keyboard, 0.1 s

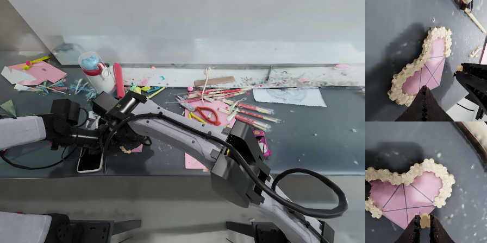R -159 521 232, -15 97 19, 79 1 61, 11. L -222 527 221, 69 71 16, 70 -71 12, 0. Camera 562, -1 86 51, 100 1 0

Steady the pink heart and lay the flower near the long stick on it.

R> f2 x6 L> f1
